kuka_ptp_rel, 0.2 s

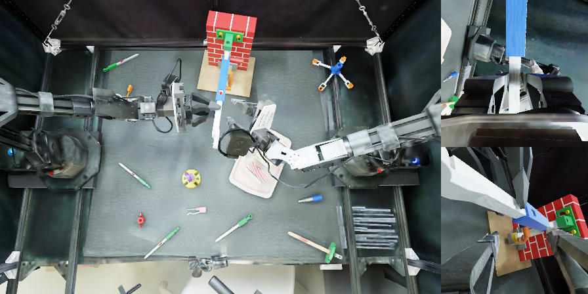R joints 13 -6 34 -81 55 58, 83 -51 238, 69 62 -38, 64 -25 73, 45. L joints 17 0 44 18 -44 -123, 86 -9 233, 7 -100 -6, 35 -4 94, 14. Camera -165 -10 877, 23 -1 -97, -1 -100 1

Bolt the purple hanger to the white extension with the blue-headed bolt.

R: GRIP(46.4)
L: PTP_REL {A1 0.87, A2 0.37, A3 -0.17, A4 1.04, A5 -0.31, A6 -0.68}
L: GRIP(10.0)
